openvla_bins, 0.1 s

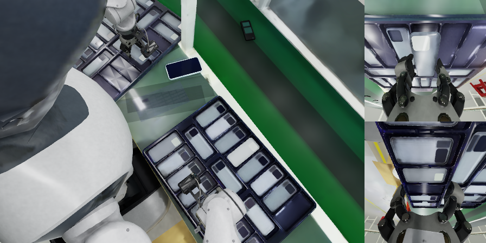R 96 287 751, 0 29 96, 79 -59 17, 105. L -212 -307 958, 0 30 95, -65 72 -23, 52. Camera 889, 0 -30 -96

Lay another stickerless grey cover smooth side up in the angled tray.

129 128 128 128 128 128 220 128 128 128 128 128 128 84
